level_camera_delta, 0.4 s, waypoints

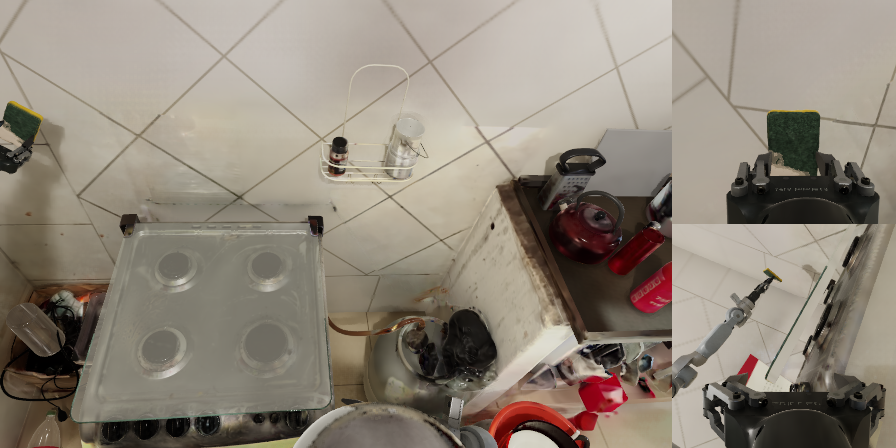R 116 935 270, -95 -14 26, -2 91 41, 102. L -587 643 701, -7 24 97, 83 55 -8, 52. Camera 957, 8 78 62, 99 -10 0

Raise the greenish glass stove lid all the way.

R494499502500500500431 L500500500500500500459
